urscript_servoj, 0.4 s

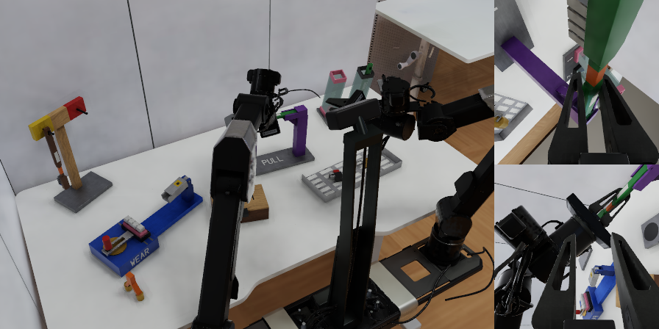R joints 54 72 -45 -18 -36 74, 269 -137 267, 94 29 -17, -4 -39 -92, 29. L joints -43 132 -132 36 1 -113, 431 -62 162, 57 -52 -63, 69 -11 71, 15. Camera -504 504 922, 68 -36 -65, -48 -88 -1
servoj([0.9360, 1.2532, -0.7852, -0.3111, -0.6202, 1.2925]) # right
rq_move(180) # right
servoj([-0.7453, 2.3093, -2.3024, 0.6334, 0.0260, -1.9640]) # left
rq_move(216) # left

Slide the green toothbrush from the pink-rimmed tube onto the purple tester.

rq_move(178) # right
servoj([-0.7488, 2.3111, -2.2999, 0.6216, 0.0209, -1.9655]) # left
rq_move(159) # left
